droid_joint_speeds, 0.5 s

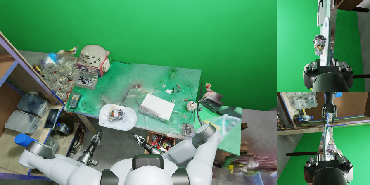R joints -6 58 -108 101 -6 -36 59, 332 54 29, 65 75 -9, 11 2 99, 46. L joints -2 -26 122 -100 -1 18 -80, 363 276 37, 90 -41 -17, -18 -1 -98, 44. Camera 3 36 1282, 48 -3 -88, -3 -100 1

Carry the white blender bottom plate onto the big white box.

[-0.15, 0.07, 0.12, -0.11, -0.02, -0.14, -0.02, 0.47, 0.39, -0.07, -0.39, 0.20, 0.08, 0.07, -0.07, 0.44]
